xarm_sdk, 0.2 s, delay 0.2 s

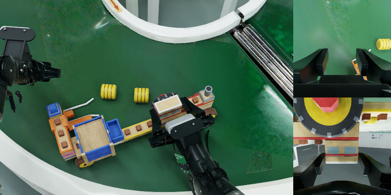R 415 48 129, 81 54 -22, -56 83 0, 70. L 419 379 192, 50 5 -86, 10 -100 0, 46. Camera 10 22 1019, 42 9 -90, 20 -98 0
right.set_servo_cartesian([414.9, 48.5, 129.3, -179.5, 77.3, -145.5])
right.set_gripper_position(844)
left.set_servo_cartesian([418.8, 379.5, 191.7, -179.9, -30.4, 5.5])
left.set_gripper_position(558)

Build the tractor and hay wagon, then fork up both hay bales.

right.set_servo_cartesian([417.5, 50.3, 124.1, -181.8, 78.3, -147.9])
right.set_gripper_position(850)
left.set_servo_cartesian([418.8, 379.5, 191.7, -180.0, -30.4, 5.5])
left.set_gripper_position(568)
